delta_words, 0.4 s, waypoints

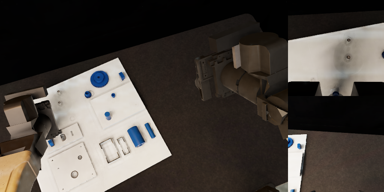R 173 536 262, -30 67 68, 91 -1 41, 73. L -269 714 189, -16 79 59, 96 0 26, 10. Camera 756, 1 93 37, 100 -1 0

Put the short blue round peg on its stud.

R tipaway 0 L left 4 up 2 away 9 tipaway 1 tipleft 1 close 10
